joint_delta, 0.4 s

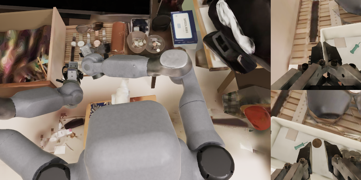R joints -159 -92 104 65 130 -23 50, 604 188 21, 48 20 -86, 39 -92 1, 23. L joints 150 42 -80 -105 -100 -6 -53, 598 269 34, 80 11 -60, -3 -97 -22, 5. Camera -47 -5 1139, 40 -3 -92, -10 -99 -1

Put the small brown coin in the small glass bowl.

R499502493507503509498499 L500500500500500500500496
